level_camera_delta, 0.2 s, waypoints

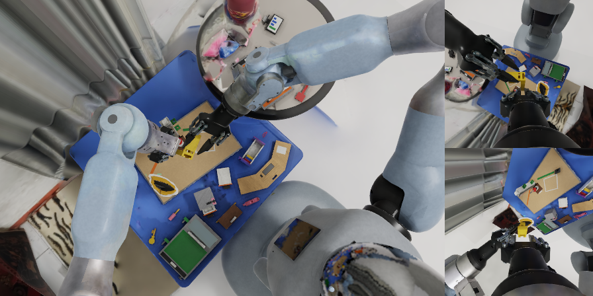R -78 920 142, -60 64 -48, 80 53 -28, 45. L -128 967 142, 22 98 -2, -36 6 -93, 13. Camera 1304, 0 99 15, 100 0 0

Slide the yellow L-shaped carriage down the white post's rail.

R496505495500500500501 L500500500500500500487
